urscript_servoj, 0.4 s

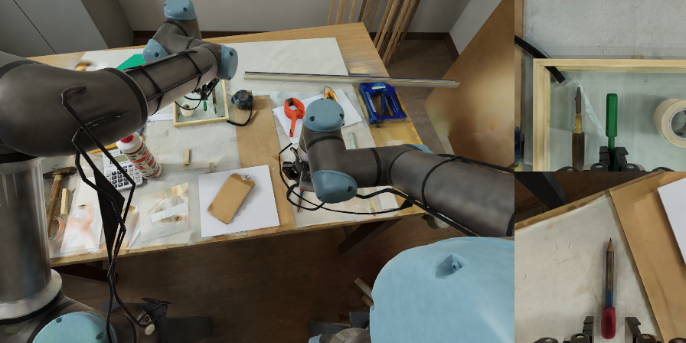R joints 97 -80 129 -138 -90 17, 410 -123 36, 0 0 -100, 18 98 0, 30. L joints 72 -48 77 -119 -90 -28, 734 210 43, 1 0 -100, -19 98 0, 8. Camera 65 -13 766, 46 3 -89, 4 -100 -2
servoj([1.6890, -1.4019, 2.2503, -2.4157, -1.5746, 0.3048]) # right
rq_move(168) # right
servoj([1.2584, -0.8402, 1.3367, -2.0723, -1.5754, -0.4913]) # left
rq_move(231) # left

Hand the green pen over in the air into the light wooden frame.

servoj([1.6890, -1.3800, 2.2587, -2.4460, -1.5746, 0.3137]) # right
servoj([1.2583, -0.8280, 1.3407, -2.0848, -1.5755, -0.4913]) # left
rq_move(254) # left
